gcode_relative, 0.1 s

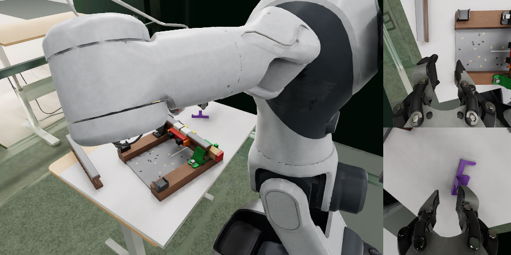R 401 -217 66, -4 35 -94, 67 -69 -28, 31. L 391 287 216, 49 -13 -86, -26 -97 0, 29. Camera -114 660 698, 44 -67 -60, -83 -55 0

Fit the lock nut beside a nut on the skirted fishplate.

T1 G91 G1 X-0.1 Y-2.5 Z-0.8 A-0.1 B2.1 C-0.9 S30.8
T2 G91 G1 X0.0 Y0.0 Z0.0 A0.0 B0.0 C0.0 S28.9
